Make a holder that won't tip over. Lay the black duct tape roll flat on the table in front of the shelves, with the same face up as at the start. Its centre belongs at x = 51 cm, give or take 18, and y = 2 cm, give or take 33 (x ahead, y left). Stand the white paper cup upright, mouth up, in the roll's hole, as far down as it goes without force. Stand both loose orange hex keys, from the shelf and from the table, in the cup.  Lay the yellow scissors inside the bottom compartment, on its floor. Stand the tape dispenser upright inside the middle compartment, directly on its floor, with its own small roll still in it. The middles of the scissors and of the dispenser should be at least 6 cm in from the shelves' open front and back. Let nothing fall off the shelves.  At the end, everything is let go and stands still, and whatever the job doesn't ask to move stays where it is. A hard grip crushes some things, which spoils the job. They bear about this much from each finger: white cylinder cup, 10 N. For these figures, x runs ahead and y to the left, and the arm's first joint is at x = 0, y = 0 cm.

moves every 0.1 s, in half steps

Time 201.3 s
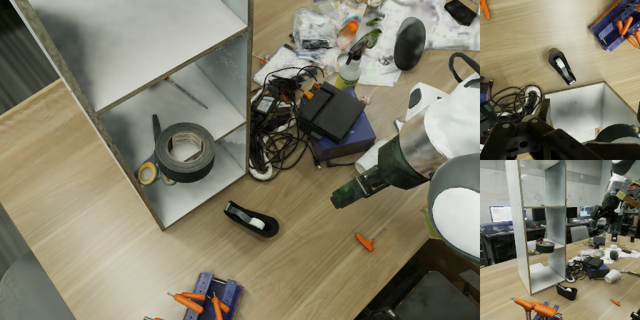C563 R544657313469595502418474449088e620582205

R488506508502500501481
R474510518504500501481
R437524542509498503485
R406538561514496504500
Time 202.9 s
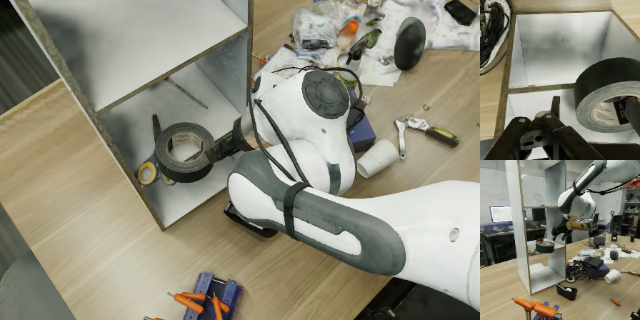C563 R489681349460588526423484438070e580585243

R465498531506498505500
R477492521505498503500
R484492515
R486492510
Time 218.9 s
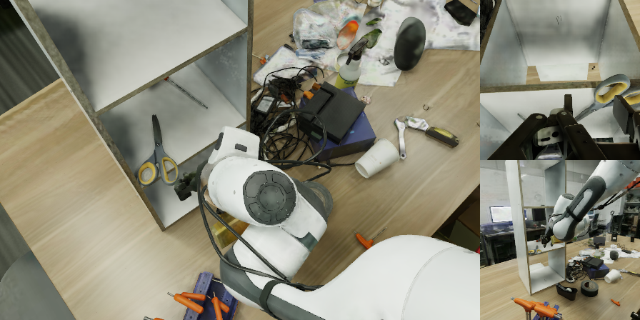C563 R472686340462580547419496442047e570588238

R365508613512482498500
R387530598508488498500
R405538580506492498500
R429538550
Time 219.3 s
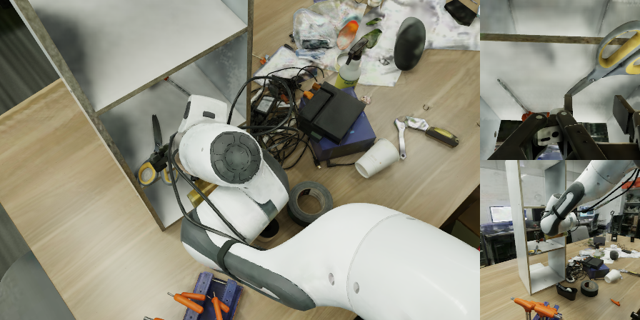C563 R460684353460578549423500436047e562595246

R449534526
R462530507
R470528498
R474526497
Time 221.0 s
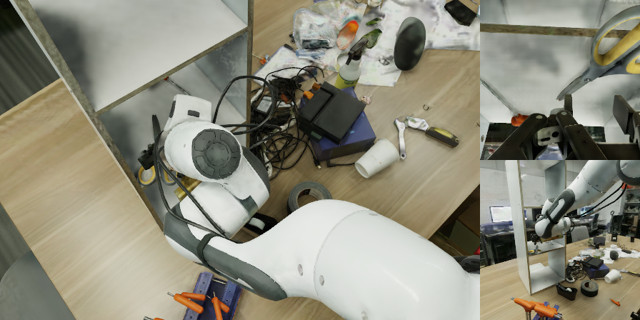C563 R454688356460578548424501435047e556600249

R503498497
R503500497
R503500497
R505500496
R503500497
R503500497
hold
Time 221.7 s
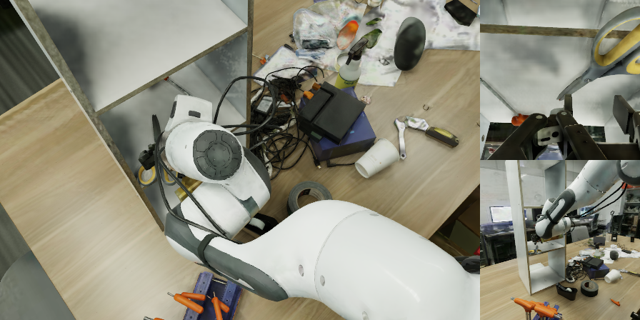C563 R454688356460578549424501436047e556600249

hold
hold
hold
hold
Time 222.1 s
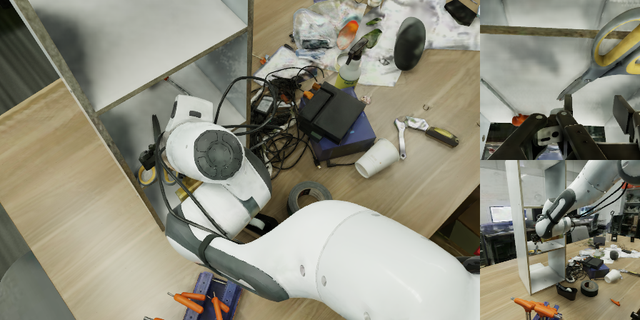C563 R455688355460578548424500436047e556600249

hold
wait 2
R489512512
R478526523500504500500
R470540532
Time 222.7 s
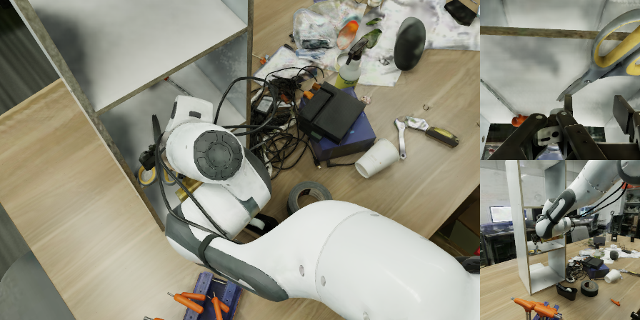C563 R454689356460578548424501436047e556600249

R463552542500506500500
R463556542500506500500
R466556541501506502500
R473546537
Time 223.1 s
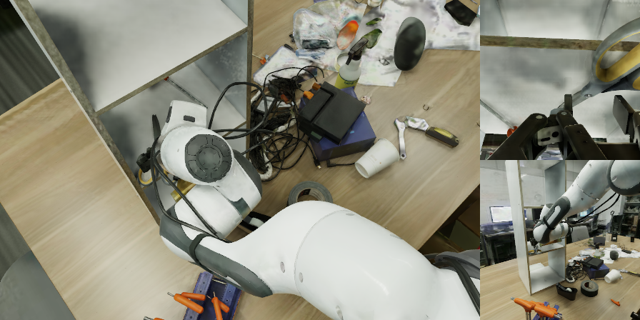C563 R452696358461578548423501436047e552605251

R478536532
R481522527
R485520521
R487520519499504502475
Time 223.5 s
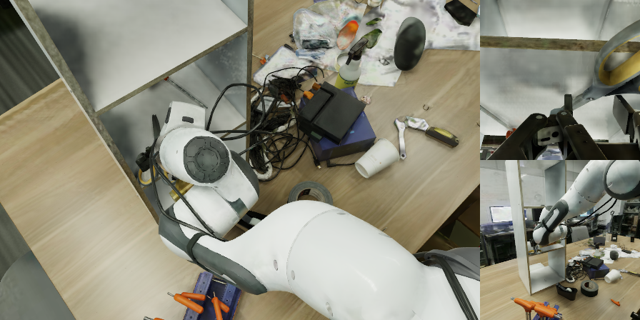C563 R451697359461578549423501437045e550607252

R489520518499504502475
R489520518498504501479
R491520517498504501489
R492520515
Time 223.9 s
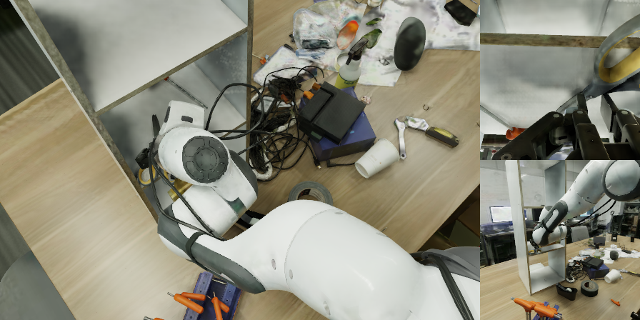C563 R450697360460577550422501437022e550608252

R493520512
R497520509
R499518502
R501516498
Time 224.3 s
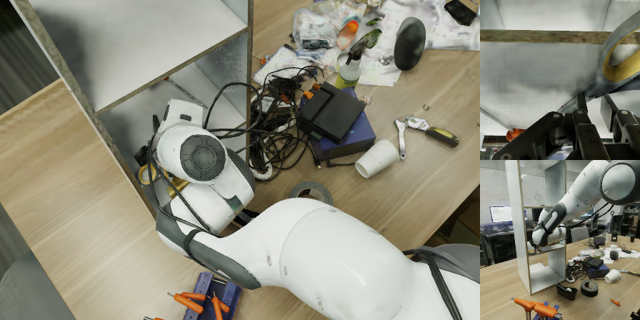C563 R449698362460577551421500438022e549609254

R503510495
R503510495
R503510495
R503510495
R503510495
R503510495
R503510495
R503510495
R503510495
R503510495
R503510495
R503510495
R503510495
R503510495
R503510495
R503510495
R503510495
R503510495
R503510495
R503510495
R505510494497500497478
R503510495497500497478
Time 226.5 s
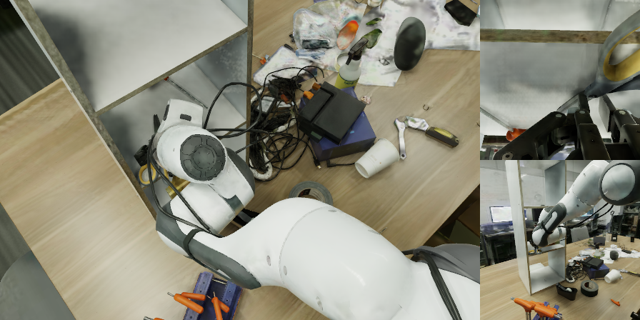C563 R449698362460577551421500438015e548610254

R503510495497500497481
R506514492497500497488
R506514492
R506514492
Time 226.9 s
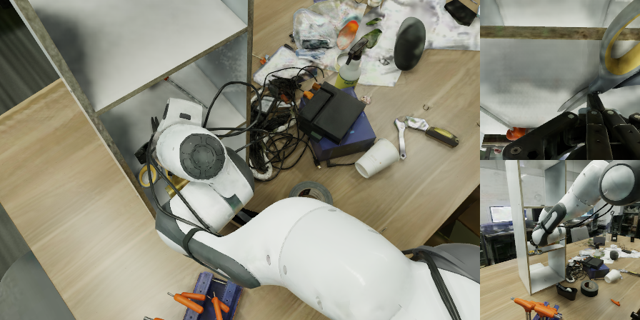C563 R448698362460576551421500438000e548610254

R506514492
R506514492
R506514492
R506514492
R506514492
R506514492
R506514492
R506514492
R506514492
R506514492
R506514492
R506514492
R506514492
R506504492
R506496492
R507492489496504499537
R509486489496510499537
R511484486494514500534
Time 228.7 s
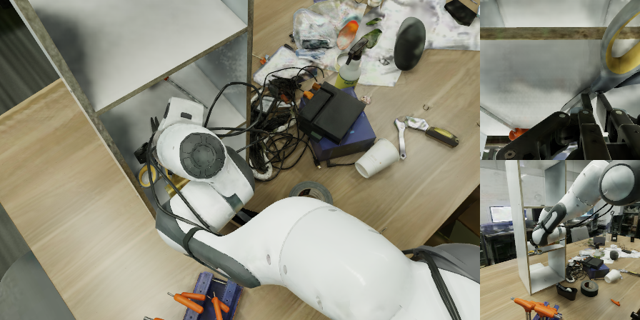C563 R449698363461577551420499440018e548610253

R509482483496516499523
R507478481496518501514
R506474486498518501500
R509474489500518500500
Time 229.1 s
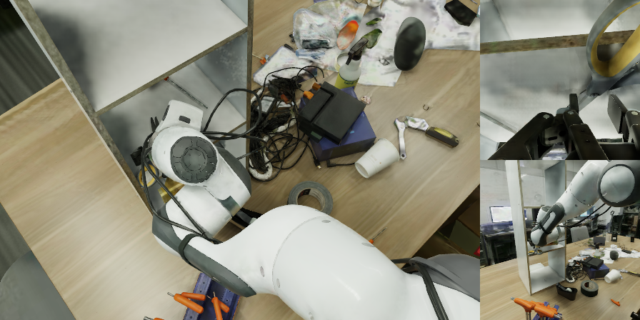C563 R449698361465578552415497447037e547610250

R512472492501516502500
R512472492501516502500
R512472492501516502500
R514474492501514502500
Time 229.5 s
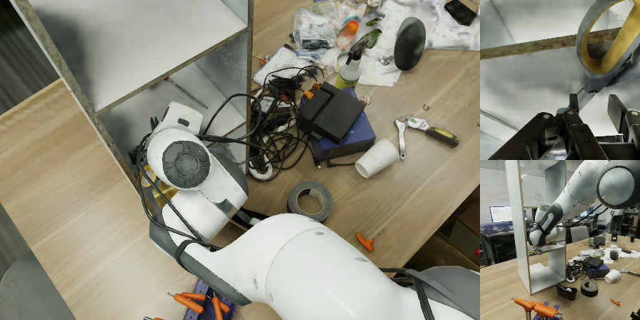C563 R450697361468578554411495454037e545610248

R512474492500512500500
R513478494500508500500
R513478494
R512478497
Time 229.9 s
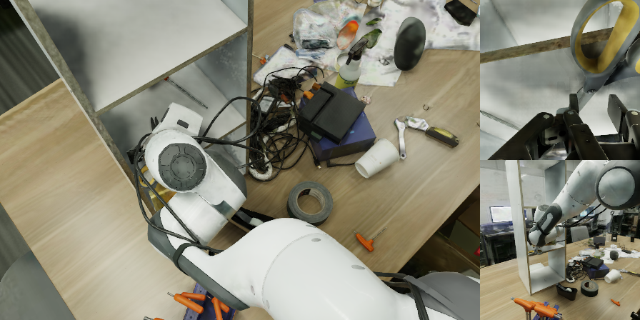C563 R450696360469578555410494457037e544610246

R512478497
R510482493
R508486491
R508490491
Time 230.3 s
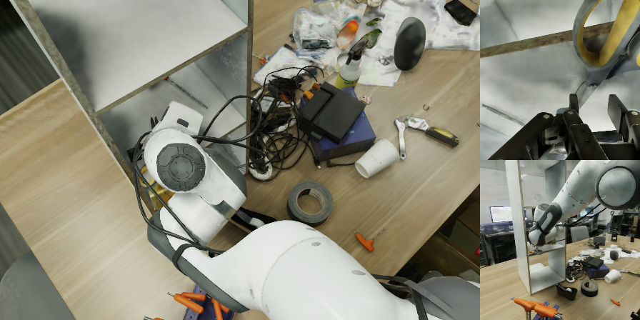C563 R450695361470577556409495458037e544609245

R508492491
R507494496
R503498497
hold
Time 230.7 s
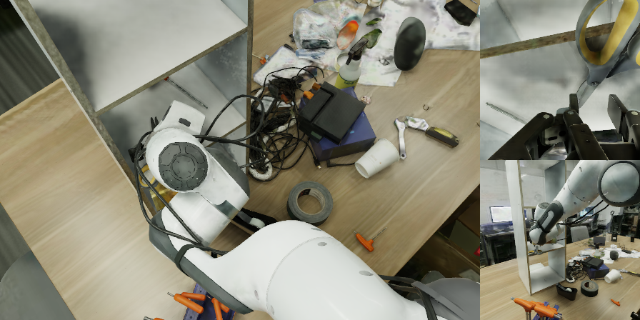C563 R451693360470578555409495458037e545608244

hold
R498502499
R496502499
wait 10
R499500504
R495508506
R491518505
